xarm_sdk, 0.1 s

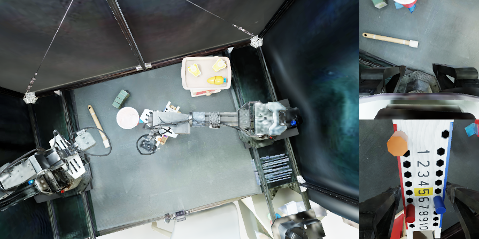R 113 -33 179, 0 2 -100, 69 72 1, 52. L 74 279 253, 4 -9 -100, -92 -39 0, 46. Camera 41 -83 1002, 9 -3 -100, -25 -97 0
right.set_servo_cartesian([113.4, -32.9, 178.8, 179.1, -1.0, 136.2])
right.set_gripper_position(730)
left.set_servo_cartesian([73.8, 278.9, 252.6, -180.0, -5.7, -67.1])
left.set_gripper_position(642)

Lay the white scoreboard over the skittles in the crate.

right.set_servo_cartesian([113.8, -35.6, 174.5, 179.8, -0.9, 136.1])
right.set_gripper_position(156)
left.set_servo_cartesian([73.9, 278.9, 252.6, -180.0, -5.7, -67.2])
left.set_gripper_position(646)
